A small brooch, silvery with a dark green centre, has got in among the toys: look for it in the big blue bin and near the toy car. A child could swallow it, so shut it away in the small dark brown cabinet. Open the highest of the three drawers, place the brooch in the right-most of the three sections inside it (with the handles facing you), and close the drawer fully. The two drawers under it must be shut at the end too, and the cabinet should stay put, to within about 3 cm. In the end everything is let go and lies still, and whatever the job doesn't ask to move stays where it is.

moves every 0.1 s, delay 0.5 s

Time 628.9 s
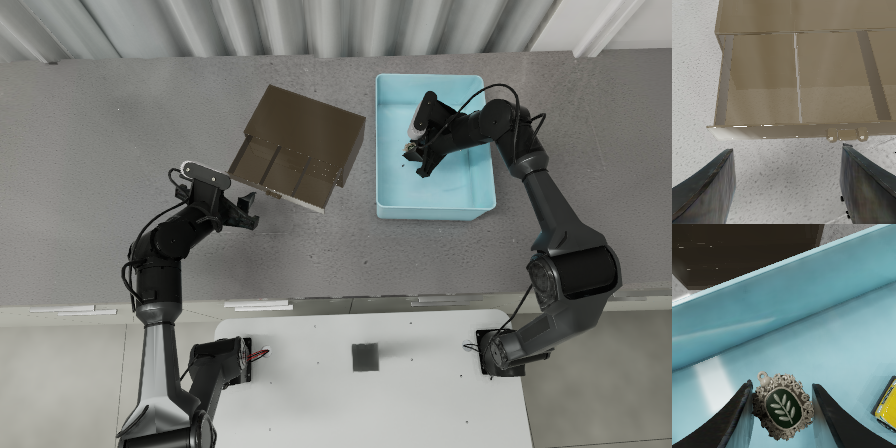C572 R537677350449583523543501590031 L454670322528568568592502461055

R440485488504502500490 L500503501
R445491491504502499490 L500503501
R453493494504502500490 L500503501
R460491497505502500490 L501503501
R469489500505501500490 L501503501
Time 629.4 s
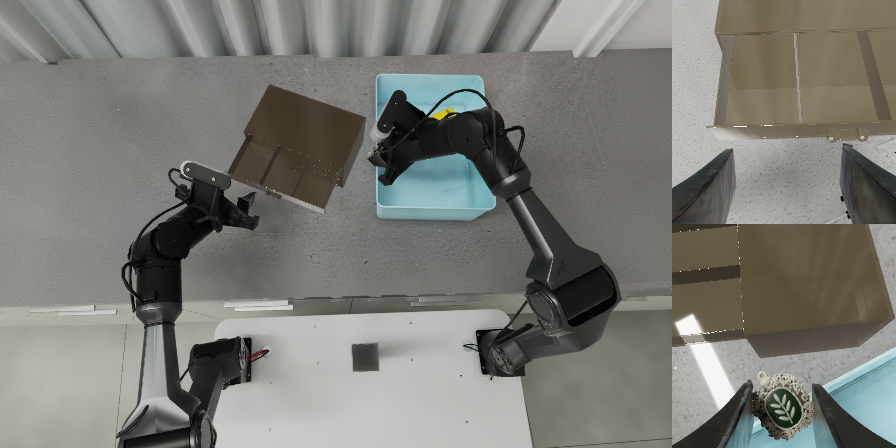C572 R516664338446581525547504588031 L454670322528568568592502461055

R476488501505501501490 L501503501
R486486504506501501490 L501503501
R494485506506502502490 L501503501
R498483508507502502490 L500503501
R499483508507502503490 L500503501
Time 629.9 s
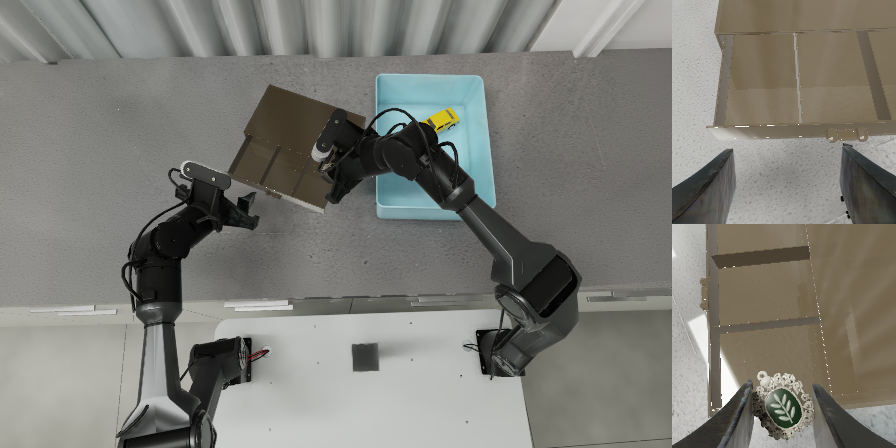C572 R495666331450583523546504589031 L454670322528568568592502461055

R499483508507502503490 L500503501
R498483508507501503490 L501503501
R498483508507501503490 L501503501
R498483508507501503490
R498483508507501503490
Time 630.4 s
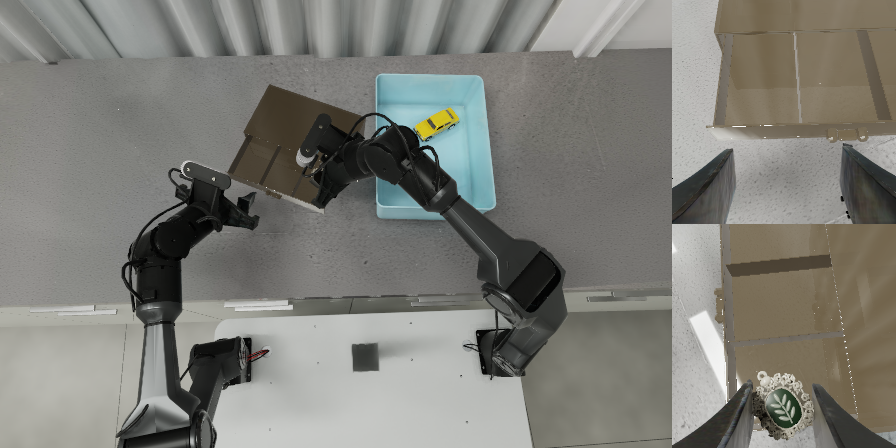C572 R491667329451584522546504589031 L454670322528568568592501461055

R499483508507501503490
R498485507506501503490
R499488505505501502490
R499489504504501502490
R498489504504501502490
R498490504504501502490
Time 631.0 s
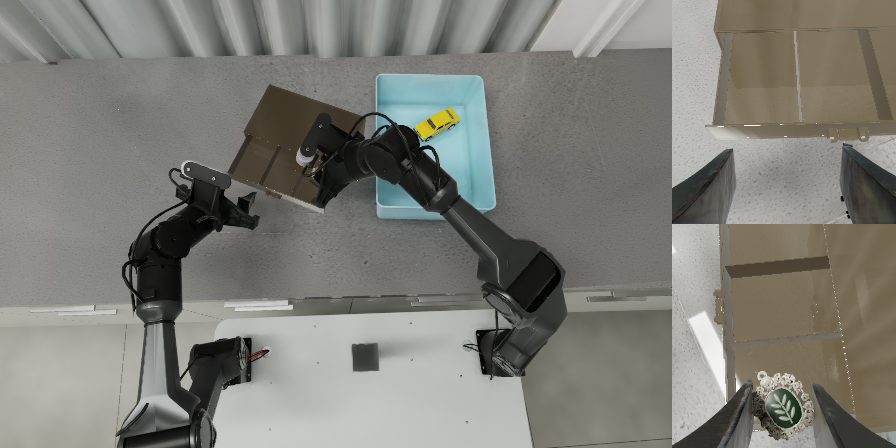C572 R490666330451584523546503589031 L454670322528568568592501461055

R499490504503501502490
R499491504503501502490
R499492503503501502490
R499493503503501501490
R499493503503501501490
